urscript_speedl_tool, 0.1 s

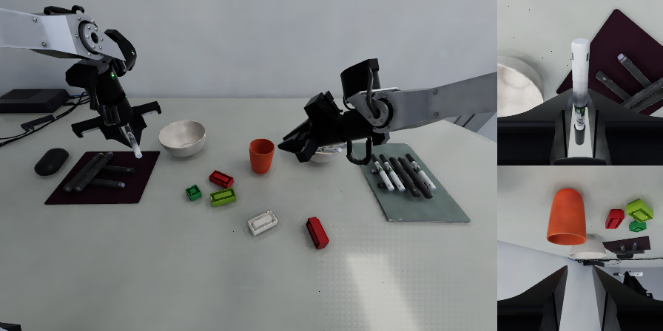R 88 309 381, -68 60 42, -51 2 -86, 29. L -281 318 388, -12 98 18, -83 1 -56, 13. Camera 463, 0 71 70, 100 0 0

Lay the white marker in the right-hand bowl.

speedl(in_tool([-0.048, 0.073, 0.072, -0.25, -0.27, -0.20]), a=5) # right
rq_move(154) # right
speedl(in_tool([0.102, -0.091, -0.023, -0.12, 0.04, -0.67]), a=5) # left
rq_move(255) # left
